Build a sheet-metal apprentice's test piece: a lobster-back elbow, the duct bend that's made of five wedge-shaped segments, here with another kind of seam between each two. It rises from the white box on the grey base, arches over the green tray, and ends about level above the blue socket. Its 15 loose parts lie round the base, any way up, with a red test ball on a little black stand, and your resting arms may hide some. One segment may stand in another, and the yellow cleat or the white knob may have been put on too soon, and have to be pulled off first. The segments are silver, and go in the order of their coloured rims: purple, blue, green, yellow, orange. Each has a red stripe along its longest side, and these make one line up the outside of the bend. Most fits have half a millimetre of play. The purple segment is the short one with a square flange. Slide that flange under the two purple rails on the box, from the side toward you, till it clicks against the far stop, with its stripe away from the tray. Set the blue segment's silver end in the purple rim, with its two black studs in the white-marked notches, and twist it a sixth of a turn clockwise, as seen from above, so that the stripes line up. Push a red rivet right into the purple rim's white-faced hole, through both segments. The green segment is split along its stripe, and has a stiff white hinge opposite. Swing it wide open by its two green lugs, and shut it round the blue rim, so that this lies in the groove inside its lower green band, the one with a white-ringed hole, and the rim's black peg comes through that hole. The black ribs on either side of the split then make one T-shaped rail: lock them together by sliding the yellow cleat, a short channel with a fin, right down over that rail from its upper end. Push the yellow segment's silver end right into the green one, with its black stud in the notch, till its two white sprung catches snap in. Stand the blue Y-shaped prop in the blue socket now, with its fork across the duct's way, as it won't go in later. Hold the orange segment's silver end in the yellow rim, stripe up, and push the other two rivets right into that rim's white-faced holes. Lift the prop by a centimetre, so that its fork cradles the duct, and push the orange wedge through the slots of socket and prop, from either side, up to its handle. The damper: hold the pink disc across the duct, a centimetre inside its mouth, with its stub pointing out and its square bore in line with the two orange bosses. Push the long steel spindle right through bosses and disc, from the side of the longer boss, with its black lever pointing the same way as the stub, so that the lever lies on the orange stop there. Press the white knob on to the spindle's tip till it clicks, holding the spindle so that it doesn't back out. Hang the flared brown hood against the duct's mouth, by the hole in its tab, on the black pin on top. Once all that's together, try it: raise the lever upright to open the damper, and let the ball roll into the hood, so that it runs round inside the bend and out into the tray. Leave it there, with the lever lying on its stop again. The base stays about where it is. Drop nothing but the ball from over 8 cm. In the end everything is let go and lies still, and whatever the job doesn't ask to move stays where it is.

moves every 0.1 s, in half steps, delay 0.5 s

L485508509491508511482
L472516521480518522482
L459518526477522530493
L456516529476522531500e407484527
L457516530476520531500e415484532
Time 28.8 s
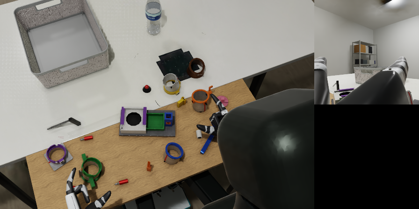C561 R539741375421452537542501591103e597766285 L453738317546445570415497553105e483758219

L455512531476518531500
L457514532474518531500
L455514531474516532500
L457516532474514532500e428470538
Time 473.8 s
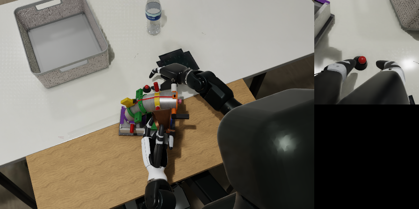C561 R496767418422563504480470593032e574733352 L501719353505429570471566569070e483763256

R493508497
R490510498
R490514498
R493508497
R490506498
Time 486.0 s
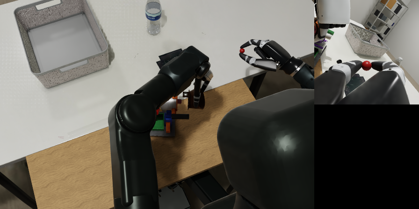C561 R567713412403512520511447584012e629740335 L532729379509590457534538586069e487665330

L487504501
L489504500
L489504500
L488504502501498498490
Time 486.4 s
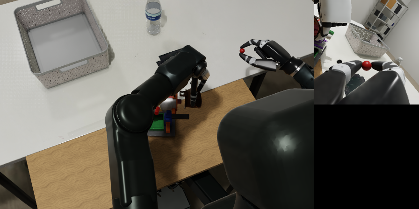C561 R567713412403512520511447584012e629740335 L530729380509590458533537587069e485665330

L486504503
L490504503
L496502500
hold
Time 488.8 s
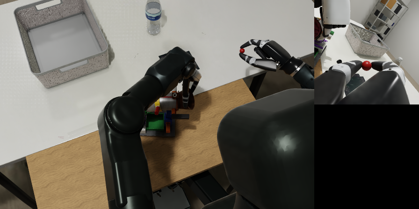C561 R567713412403512520511447584012e629740335 L525732380511589456533538586069e481667330

L500500500500500500521
L500500500500500500521
L500500500500500500517
L500500500500500500505
hold
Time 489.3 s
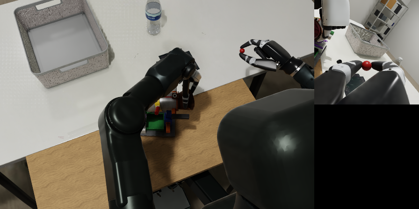C561 R567713412403512520511447584012e629740335 L525733380511589456533538586069e481668330

hold
hold
hold
hold
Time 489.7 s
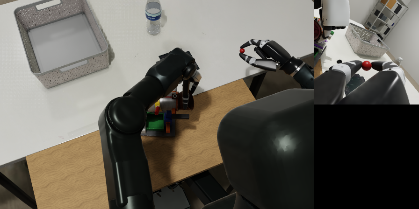C561 R567713412403512520511447584012e629740335 L525733380511589456533538586077e482667330

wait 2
L512462513
L523424529
L526414526508506501500
L522426515516514504500
L506454500522522509500
L496470494525526512500
L488482487526526511500
L486486488529526510500
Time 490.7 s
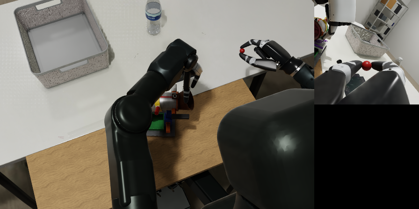C561 R567713412403512520511447584012e629740335 L526725383511589456533538586077e485665330

L488492487527526509500
L491494485525526508500
L493498484526526506500
L493498484526526504500
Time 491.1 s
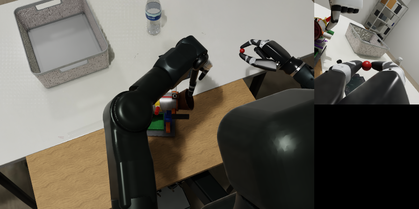C561 R567713412403512520511447584012e629740335 L529717383498596471546526585077e483657328

L492500482526526504500
L492502482526526504500
L493506480526526504500
L493506480526524504500
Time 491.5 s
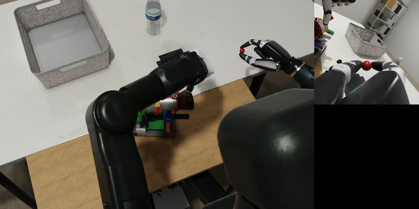C561 R567713412403512520511447584012e629740335 L528716382490599489559514579077e477653325

L495510476526524504500e457522493
L495512476524524504500e455534494
L494520472523522501500
L492518473525522502500
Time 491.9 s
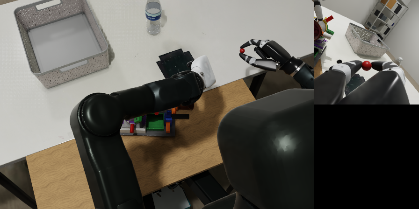C561 R567713412403512520511447584012e629740335 L527716379487598515575500566077e469651322

L491520470524524504500
L489522469524522504500e449562492
L489524469526520504500e445576492
L485532468523518503500
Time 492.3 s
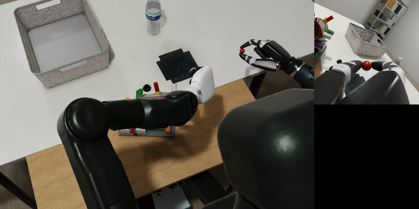C561 R567713412403512520511447584012e629740335 L527716376488592538585490551077e462655321

L486534466524518504500
L483532467526518506500e456574482
L482536465525516508500e449588477
L478540465524514505500
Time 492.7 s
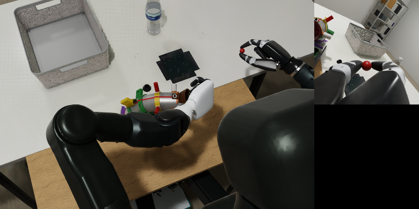C561 R567713412403512520511447584012e629740335 L527718372494580559593484532077e455662320

L479542461526512506500
L477544460527512509500e458588461
L480546464522510509500e459592457
L479544472515506506500
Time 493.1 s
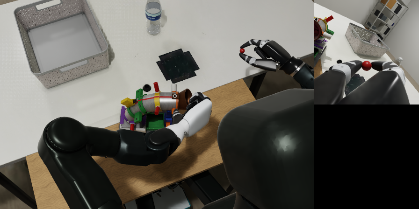C561 R567713412403512520511447584012e629740335 L525721367500567574597484515077e448673318

L486536477513504505500
L489524485508502506500e482546471
L492522494507502505500e485544472
L491518501508502501500
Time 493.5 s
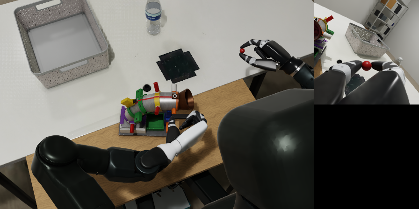C561 R567713412403512520511447584012e629740335 L523726360505548587599488501077e441687313

L492522503507500503500
L492520503507500505500
L495518502507502503500e495532481
L496516500506502502500e493532480
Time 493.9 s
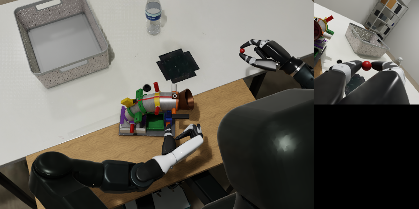C561 R567713412403512520511447584012e629740335 L521731356508539592600493495077e437698307

L494514500
L496506500
hold
hold
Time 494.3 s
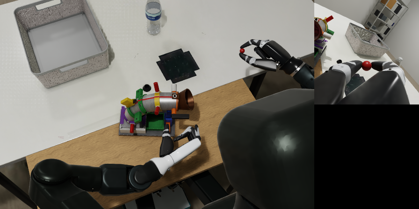C561 R567713412403512520511447584012e629740335 L521734357509533594600497492077e436702304

hold
L499500508500500500490
L499500513499500502490
L498498516
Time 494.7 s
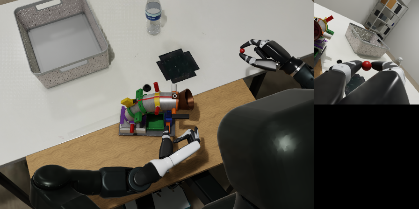C561 R567713412403512520511447584012e629740335 L520736357508533594600497493077e435705302

L499496513e502508496
L498498514e500512496
L498500514500498500500
L498506516
L500502511
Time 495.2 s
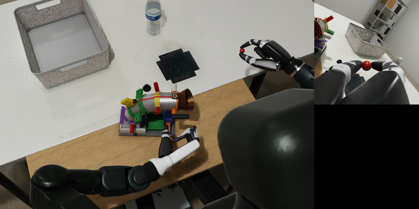C561 R567713412403512520511447584012e629740335 L519736358507533594600498493074e435706302

L499500513500498500500
L501500513
L500502515499498502500e503510499
L502500512e502510496
